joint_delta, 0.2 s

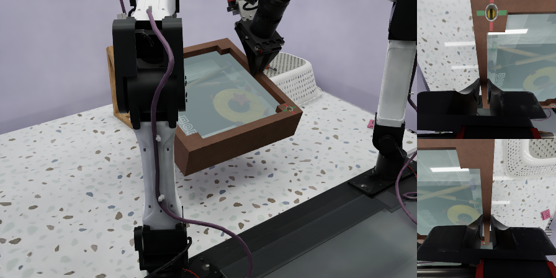R joints 37 92 97 -71 16 34, 291 -126 228, 47 1 -88, -1 -100 -1, 18. L joints -33 90 95 -71 -14 -27, 295 152 230, 47 -1 -88, -2 -100 0, 18. Camera -515 570 654, 71 -49 -51, -57 -82 0

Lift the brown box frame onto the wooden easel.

R463514556613526396482 L490525575568406501482
